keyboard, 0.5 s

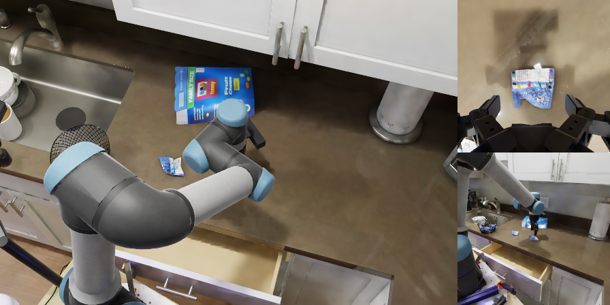R 8 1303 710, 0 100 0, 50 0 -86, 85. Camera 1371, 0 86 51, 100 0 0

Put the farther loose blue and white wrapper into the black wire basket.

> d1 f17 s2
